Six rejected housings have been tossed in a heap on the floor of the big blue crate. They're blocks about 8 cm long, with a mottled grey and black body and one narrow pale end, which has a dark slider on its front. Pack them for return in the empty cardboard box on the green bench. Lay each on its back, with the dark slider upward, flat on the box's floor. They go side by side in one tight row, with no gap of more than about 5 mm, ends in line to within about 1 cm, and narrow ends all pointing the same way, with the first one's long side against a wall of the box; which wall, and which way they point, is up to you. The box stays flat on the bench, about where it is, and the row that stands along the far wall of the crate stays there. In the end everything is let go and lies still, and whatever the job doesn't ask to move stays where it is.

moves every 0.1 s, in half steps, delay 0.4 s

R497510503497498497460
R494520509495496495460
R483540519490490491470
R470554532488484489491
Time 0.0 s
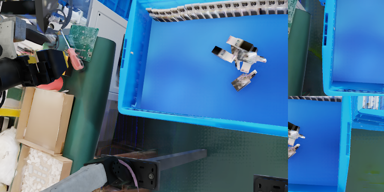C562 R527603281504589546600501490094 L388603292503588547600500492094

R463564543489480487495
R462566546489478487500
R462566548491478487500
R461562550491478487500
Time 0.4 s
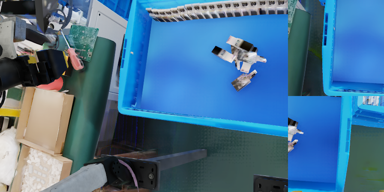C562 R525607282504591542600499494049 L388603292503588547600500492094

R459564550491478487500
R459564550491476487500
R460566548491476487500
R458568545489474487500
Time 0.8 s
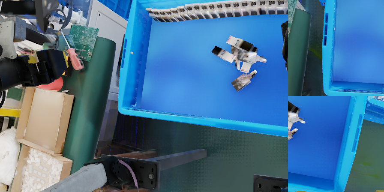C562 R518618287503594534600494507046 L388603292503588547600500492094

R458568545489474487500
R457570543489474487500
R457570543489474487500
R457570541487474487500
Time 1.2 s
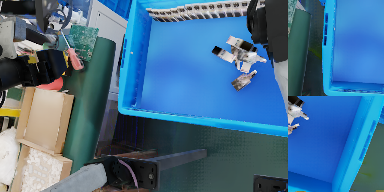C562 R510629294504596527598490520046 L388603292503588547600500492094

R457570541486472488500
R457566543488472489500
R453558548490472489500
R451554550492472490500
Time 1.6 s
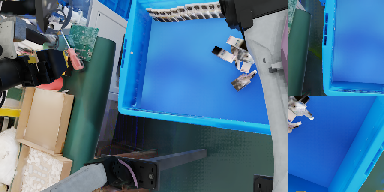C562 R503640300506598520593487533046 L388603292503588547600500492094

R451556548490472489500
R454560545488472489500
R455560543487472487500
R455562541487472487500
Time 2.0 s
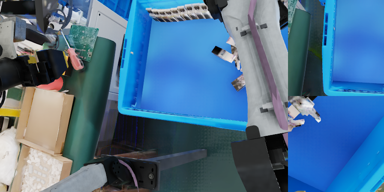C562 R496653305509599511588486546046 L388603292503588547600500492094

R456564537484472488500
R457564533484472488500
R458564529482472488500
R459566525479472485500
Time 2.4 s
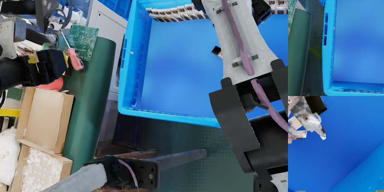C562 R488664313513599507580486558046 L388603292503588547600500492094

R460566521477472484500
R464564514477474484500
R480546499479478487500
R486538490480482489500
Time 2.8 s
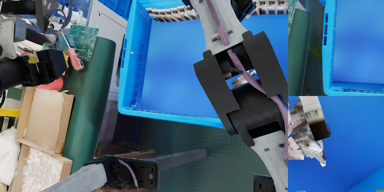C562 R481675321516599504572486568046 L388603292503588547600500492094

R490530489482486489500
R489530493484488490500
R491530487484490490500
R497530479483492492500
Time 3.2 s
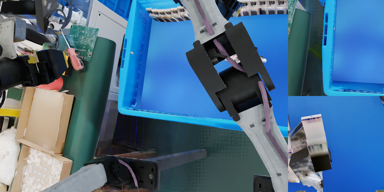C562 R474685326520598500563487577046 L388603292503588547600500492094

R504526476485494492500
R505524479487494493500
R504524483489496493500
R504524483489496493500
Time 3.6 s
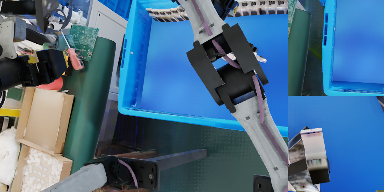C562 R471689329522598498560488579046 L388603292503588547600500492094

R504524483491496496500
R506522485491496496500
R506518485493496496500
R506518485493496496500
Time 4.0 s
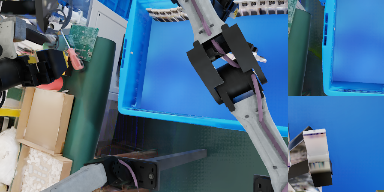C562 R472692328523597496559489580046 L388603292503588547600500492094

R506518483491496496500
R506512485493496496500
R503510486493498496500
R505510487493498496500
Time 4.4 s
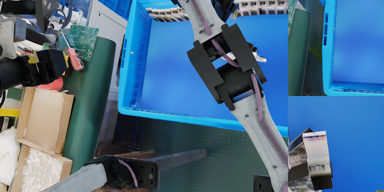C562 R472693328523597496559489580046 L388603292503588547600500492094

R505508487493498496500
R503508486493498496500
R503504488495498497500
R501500494
R499496498
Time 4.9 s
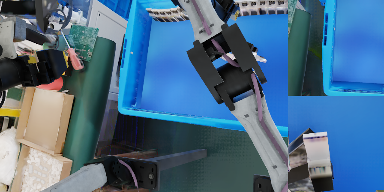C562 R472694327524597495558490581046 L388603292503588547600500492094

R498496500
R498498501
R498498501
hold
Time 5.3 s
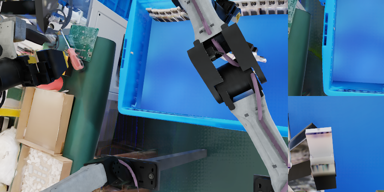C562 R473695326525596492558491581046 L388603292503588547600500492094

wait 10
R502504492494500499500
R504510483486498497500
R506528477481498495500
R509550469475498492500
R514564466477498492500
R516562467481498495500
R512538474486498497500
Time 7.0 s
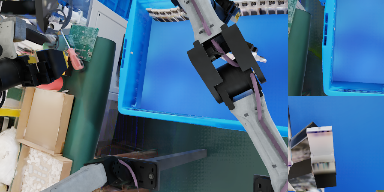C562 R472695326526596492557492582046 L388603292503588547600500492094

R510534484492500500500
R511538488
R513542487
R513538487
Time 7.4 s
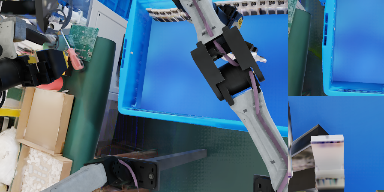C562 R474702323529595484556497583046 L388603292503588547600500492094

R512532493
R510528494498502501500
R509520498
R508514500
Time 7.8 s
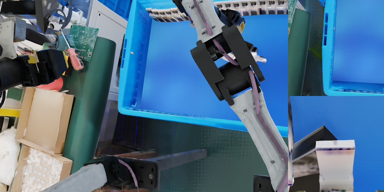C562 R475706321530594483555498583046 L388603292503588547600500492094

R510516494
R511516490496502499500
R510510492
R509506496
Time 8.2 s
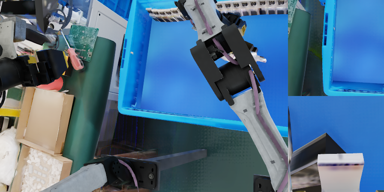C562 R475709320530594482555498584046 L388603292503588547600500492094

R509506496
R509506496
R509506496
R509506496
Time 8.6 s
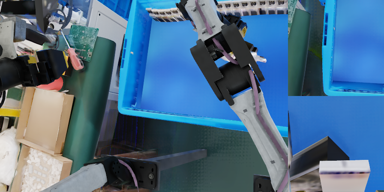C562 R475711319530594482555499584046 L388603292503588547600500492094

R507506496
R507504498
R504504499
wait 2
R498502500500500502464
R498502500500500502464
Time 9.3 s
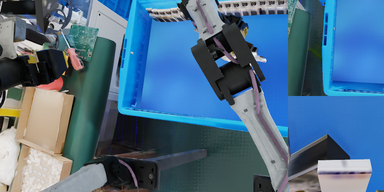C562 R476711319530594481555499583046 L388603292503588547600500492094

R498502500500500502481
R500502498498500500488
R500500498498500500488
R500500500500500500488
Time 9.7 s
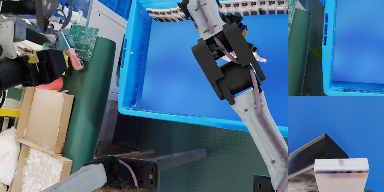C562 R476711319530594481556499583026 L388603292503588547600500492094

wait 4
R500492500 L509506498500502492500
R498484500 L515512496498504481500
R496460501 L519526488495504470500
R493436502 L519534482495504462500
R480414499496500509490 L518540478493502459500
R466396498496498517490 L518538478495502460500
R445396483494496532490 L515534479497502460500
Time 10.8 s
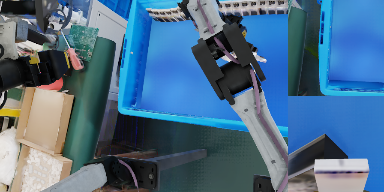C562 R476711319530594481555499583023 L389605292507589545600496492094

R431398469496494544490 L513536480497502460500
R421404460501492554490 L513536480497502460500
R412418462506490561490 L513538480497502460500
R402432470511490566490 L513538480497502462500
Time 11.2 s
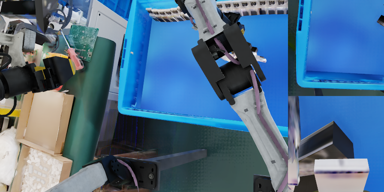C562 R475706318527594478556504583023 L389613288522590539597477497094

R393440474514490569490 L511540480497502462500
R392440472514490569490 L511542480495502460500
R390436471514490569490 L511546480493502459500
R389432473516490572490 L513546479492502457500
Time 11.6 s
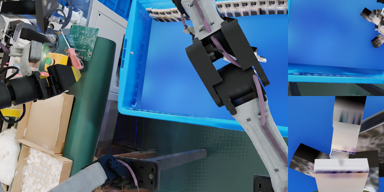C562 R468696309507596472552520583023 L389621284537586535592460502094

R391430474516490572490 L514544477494500457500
R394428470513490573490 L512542474494500457500
R394426470513490573490 L512540474494498457500
R395424466513490573490 L514540475492498457500
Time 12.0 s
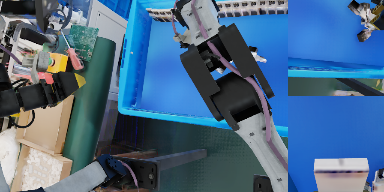C562 R458693301482594472543534584023 L388630281550581531584446507094

R395422465511490573490 L515540473492498457500
R398420463511492573490 L515538473490496456500
R399418465509492572490 L515536473490496456500
R402418462505494571490 L515536473490496456500
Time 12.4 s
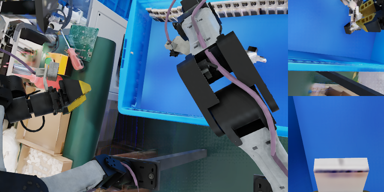C562 R447689294457586471530543585023 L387640277563573528573432513094

R404416464504494571490 L515534471490494454500
R407418461502496570490 L515534471488494454500
R408416461498496567490 L515532473488492454500
R408416463497498565490 L514530477487490454500
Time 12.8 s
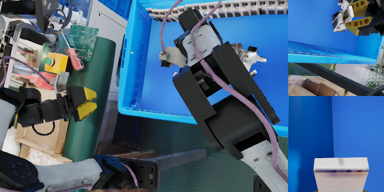C562 R437685286437571470515550585023 L387649273574562524559422520094

R408414465495498565490 L511528478485488453500
R410414470499498564490 L513522487486486457500
R417416476502498560490 L518512494488486464500
R430422485506496553490 L518502500491486471500
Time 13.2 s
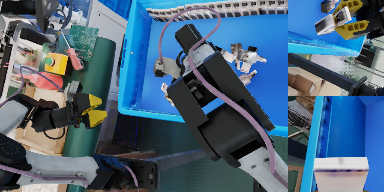C562 R427682278421552467503557582023 L388658268585548522542414528094

R442434486513494548490 L522500503495490478500
R453444482520492546490 L527504500494492480500
R462446480525490543490 L529506499494496482500
R470450480524490537490 L525506500494496484500
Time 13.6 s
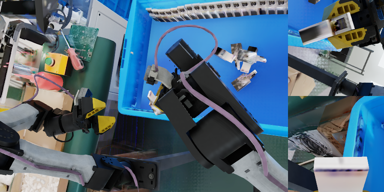C562 R417677272411532467493560580023 L389663266590536523527410536094

R474450481525490535490 L520504501495496486500
R476454480527490533490 L518504500493496486500
R477460476527490531490 L519502498493498486500
R477460474527488531490 L517500498493498486500
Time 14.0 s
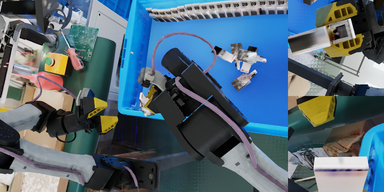C562 R411675271407520468483555582023 L391664266591534524524410536094

R482460479524490528490 L515498499493496486500
R485462484521492524490 L515496499493496486500
R488462489518494519490 L513496499493496486500
R488462489515494516490 L513494499493496486500
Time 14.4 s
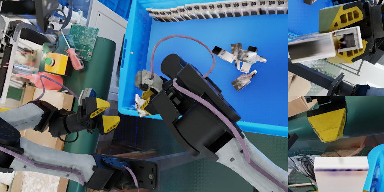C562 R408673270406512468476545586023 L392665266591533524524410535094

R489466487513494513490 L513494499493496486500
R488468489511494513490 L513494499493496486500
R490472489510494511490 L509494498493498488500
R495476497508496508490 L505494497496498493500
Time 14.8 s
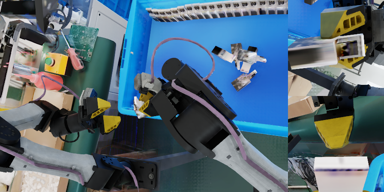C562 R407672269406509467473539588023 L392665266591534524524409535094

R498482501505498505490 L498486501
R497486503 L498486501
R499488504 L498486501
R499492504 L498490500
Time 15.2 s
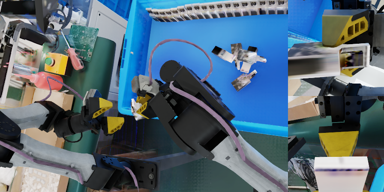C562 R406670267407507465469536588023 L394666265593528524517410539094

R500494502 L498494500
R500494502
R500494502
R500494502
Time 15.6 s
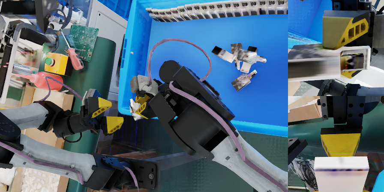C562 R406669267407506464468534588023 L394665266593528525517409539094

R500496502
hold
hold
hold
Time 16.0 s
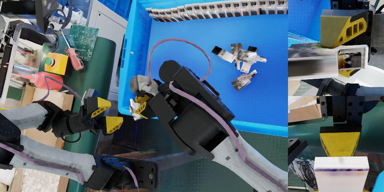C562 R406668267407505464468534588023 L394664265593528525517409539094

hold
L502506507500498500500
L507510514498494500500
L517518523497490497500
L526526527497488495500
L537528525495490495500
L539528524495490497500
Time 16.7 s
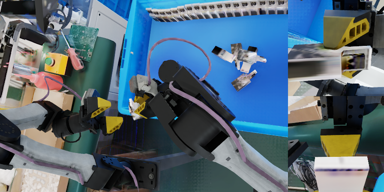C562 R406668267407505464468533589023 L394664266593528525517409539094

L538526522495492497500
L532524520497492497500
L522520520498492500500
L519518517500492500500
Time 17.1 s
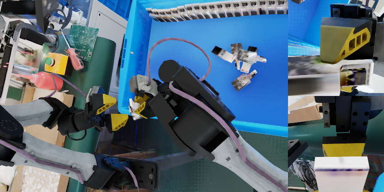C562 R406668267407505464468533589023 L399666268593527526515410540094

L518514512502494500500
L516512510503496503500
L517512508503498503500
L513512507
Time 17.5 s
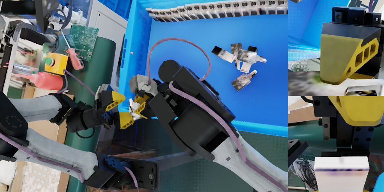C562 R406668267407505464468534588023 L404668270593527525514410542094

L511510505504500501500
L509510504
L507508504
L505508503
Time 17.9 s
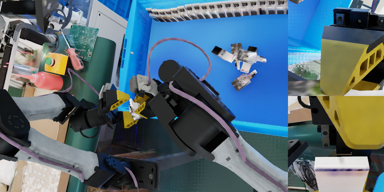C562 R406668267407505464468534588023 L407669270593527525515410541094

L503506503
L503506505
L503506505
L503504505
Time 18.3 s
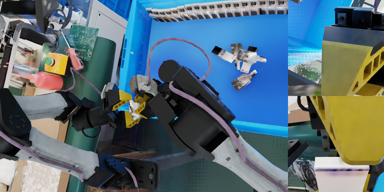C562 R406668267407505464468534588023 L408670270593528524517410540094

L501504504
hold
L500502502500500500472
L500502500500500500472
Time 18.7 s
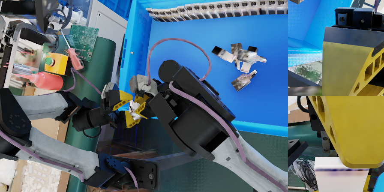C562 R406668267407505464468534588023 L409670270593528524516410540094

L500500498500500500484
L502500499500500500487
L502500499500500500487
L502500499500500500487
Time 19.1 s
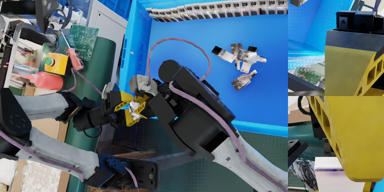C562 R406668267407505464468533589023 L409671271593528525516410539081

L500498500
hold
hold
hold
R500500498500500500521
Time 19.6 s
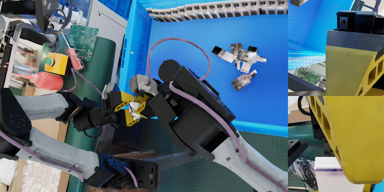C562 R406668267407505464468534588023 L409671271593528525516410540080

R500500500500500500521
R500500500500500500516
hold
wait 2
R503500497501498502500 L500500498
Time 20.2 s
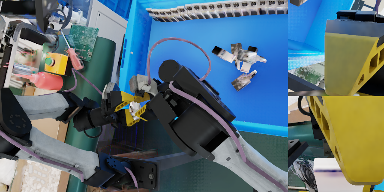C562 R406668267407505464468534588042 L409671270593528525516410540080

R506500493501496502500 L501502496502502500490
R520498494503494503500 L497506489505508505490
R535498498505492503500 L492510482508514508490
R555500509521494507500 L476510470502516509490
R570498527536498513500 L460512462494516509490
R577500537542506506511 L442502459490518516490
R579508538540508497511 L437492454487522521490
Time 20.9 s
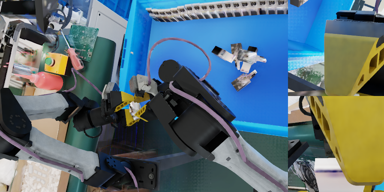C562 R406668267407505463467533588043 L409671270593528525518409538080

R584518528527510482505 L430476456491526529490
R587532523511512472500 L425464459496528534490
R593546516497514462500 L423458461497528536490
R596558511488516456500 L423458459495530536490
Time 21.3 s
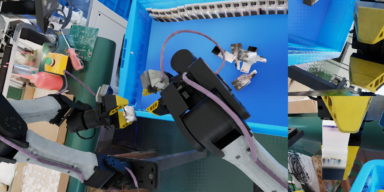C562 R416667273406508467469519593050 L402671268591534522525410536080

R569550496488508466500 L451472464492524523490
R568540498489508469500 L449474463494524525490
R571530505491510467500 L443472464493524527490
R585524514494512466500 L424462467499524539490
